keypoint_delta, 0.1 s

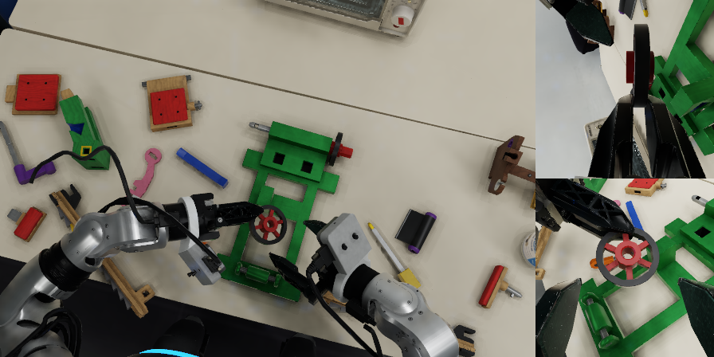R 35 693 98, -71 45 54, 69 30 66, 67. L -19 704 141, 90 39 20, -40 91 2, 8. Camera 808, 0 97 26, 100 0 0

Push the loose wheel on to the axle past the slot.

R503497498496499497502501504 L500500500503493500497507500
